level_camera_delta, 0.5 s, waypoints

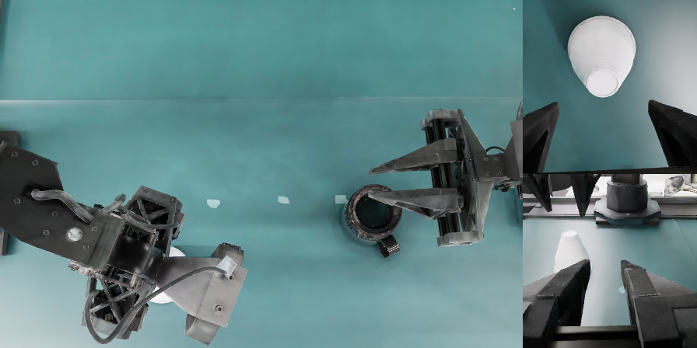R 127 621 155, -100 -1 -6, -6 0 100, 20. L -140 668 64, 1 100 -1, -34 0 -94, 63. Camera 802, -1 97 26, 100 1 0

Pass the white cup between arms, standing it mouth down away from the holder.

R500500500500500500501 L503494499499499498501
